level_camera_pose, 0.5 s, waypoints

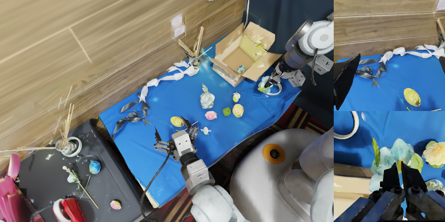R 375 739 465, -11 99 10, -61 1 -79, 6. L -36 620 261, -38 27 88, 92 1 39, 92. Camera 897, -6 90 44, 100 6 0
R594685366489599510439501421006 L491655315462527588592501539092

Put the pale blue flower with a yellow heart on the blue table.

R594704364489599509440501420000
